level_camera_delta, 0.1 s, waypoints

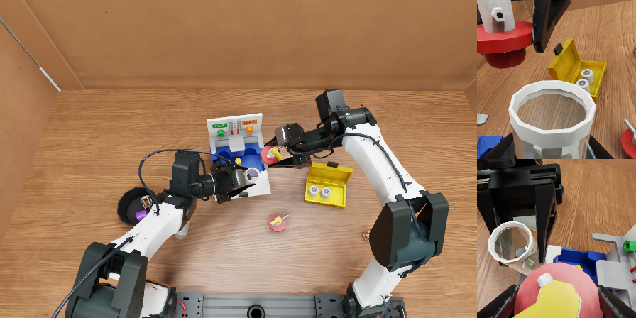R 80 683 366, -87 49 -5, -16 -19 97, 52. L 20 736 325, 91 30 30, 23 26 -94, 39. Camera 923, -1 89 46, 100 1 0

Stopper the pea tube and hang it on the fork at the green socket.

R480467455507491511488 L500500500500500500490
